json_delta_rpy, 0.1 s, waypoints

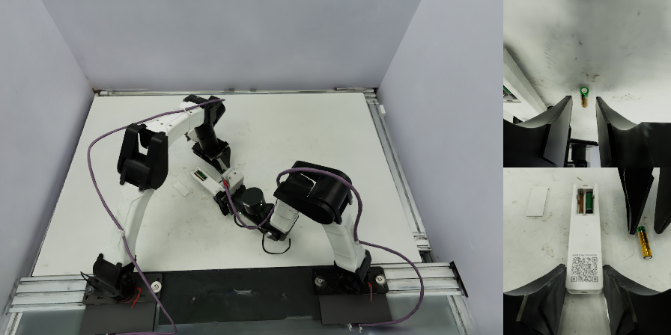R 281 50 18, 68 69 -24, 71 -70 0, 36. L 379 47 22, -12 -13 -98, 72 -69 0, 29. Camera -185 -26 867, 55 -2 -83, -4 -100 1

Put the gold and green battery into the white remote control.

{"right": {"position": {"x": 0.6, "y": 0.6, "z": 0.0}, "rotation": {"roll": 0.2, "pitch": -0.2, "yaw": 0.0}, "grip": 0.00}, "left": {"position": {"x": 2.2, "y": 1.4, "z": -10.4}, "rotation": {"roll": 0.4, "pitch": -0.1, "yaw": -0.1}, "grip": 0.34}}
